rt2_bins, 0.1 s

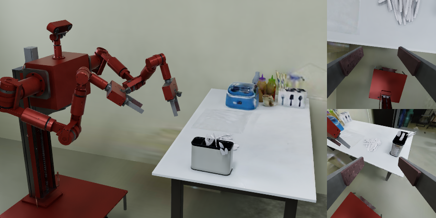R 567 -98 259, 70 41 -58, 50 -87 0, 72. L 626 229 137, 27 5 -96, 20 -98 0, 71. Base. Camera 1323 -1614 870, -36 87 -34, 92 39 0

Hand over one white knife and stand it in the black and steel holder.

0 128 128 128 128 128 128 62 128 128 128 128 128 128 65 132 128 128
